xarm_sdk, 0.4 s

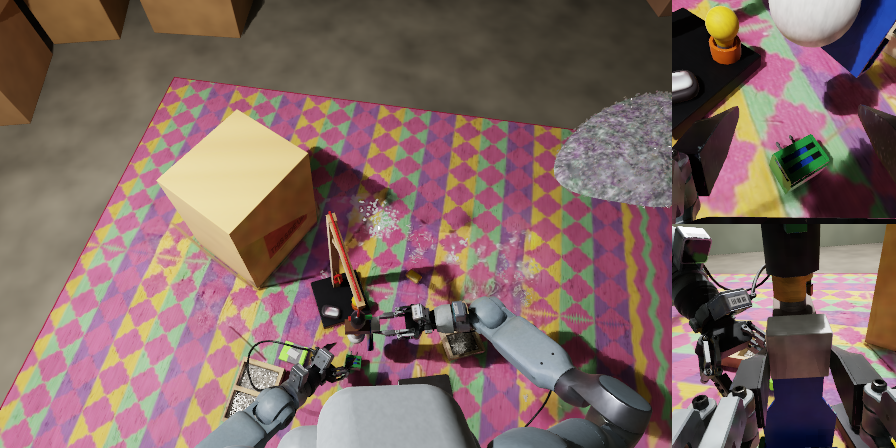R 367 -53 285, 1 98 -22, 100 -1 -1, 38. L 329 39 148, 57 -62 -54, -64 -75 17, 76. Camera 42 43 1476, 48 0 -88, -3 -100 -2
right.set_servo_cartesian([366.8, -52.9, 284.7, -177.8, -77.2, 87.1])
right.set_gripper_position(318)
left.set_servo_cartesian([328.6, 39.4, 147.8, 162.4, -55.3, -26.1])
left.set_gripper_position(633)

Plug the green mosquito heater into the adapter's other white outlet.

right.set_servo_cartesian([366.6, -52.7, 284.7, -177.8, -77.2, 87.1])
right.set_gripper_position(0)
left.set_servo_cartesian([308.8, 28.4, 104.0, 170.2, -45.0, -18.4])
left.set_gripper_position(634)
